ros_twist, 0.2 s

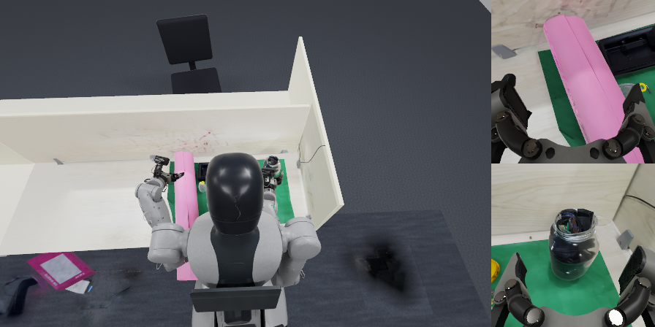R 445 -208 165, 96 -21 -18, -20 -98 9, 121. L 451 346 197, 77 -21 -60, -27 -96 -1, 121. Camera -178 -27 1397, 48 -2 -88, -5 -100 0

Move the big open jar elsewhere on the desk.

right_twist: {linear: {x: 0.103, y: -0.017, z: -0.020}, angular: {x: 0.00, y: 0.03, z: -0.17}}
right_gripper: {position: 0.121}
left_twist: {linear: {x: 0.000, y: 0.000, z: 0.000}, angular: {x: 0.00, y: 0.00, z: 0.00}}
left_gripper: {position: 0.121}
